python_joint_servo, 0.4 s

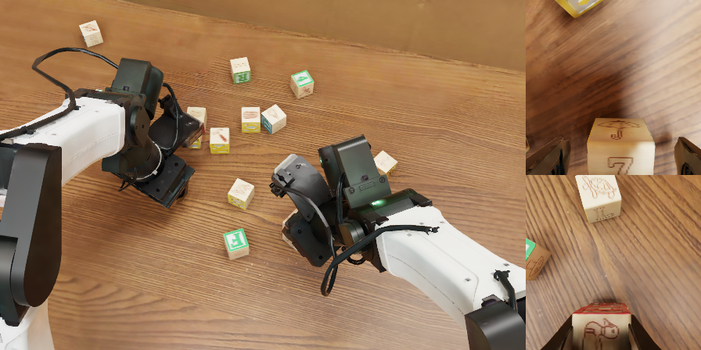R joints 34 114 72 -19 -15 -23, 367 45 49, 26 49 -83, 87 -49 -1, 29. L joints 4 114 73 -37 5 23, 403 257 21, 22 -9 -97, -35 -94 1, 58. Camera 2 10 819, 49 11 -87, 23 -97 0
right.servo_j([0.586, 1.988, 1.257, -0.324, -0.262, -0.395])
right.gripper.move(0.029)
left.servo_j([0.065, 1.985, 1.268, -0.640, 0.094, 0.399])
left.gripper.move(0.058)

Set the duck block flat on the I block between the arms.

right.servo_j([0.582, 1.992, 1.264, -0.326, -0.270, -0.404])
right.gripper.move(0.018)
left.servo_j([0.062, 1.985, 1.274, -0.640, 0.091, 0.403])
